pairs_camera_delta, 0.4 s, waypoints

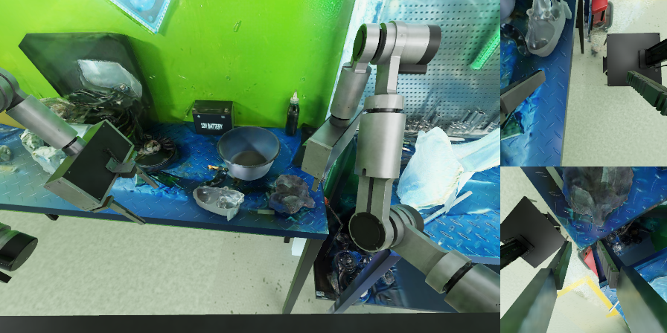R 162 37 563, -1 69 72, 61 -57 55, 28. L -232 78 535, 43 64 64, -2 72 -70, 92. Base. Head 0 46. Camera 583, 0 -70 -71

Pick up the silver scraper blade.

R: position x=+0 y=+0 z=+0 rotation rx=+0.1 ry=-0.1 rz=+0.0 grip=-1 | base forward=+20 left=+1 turn_left=+0.5
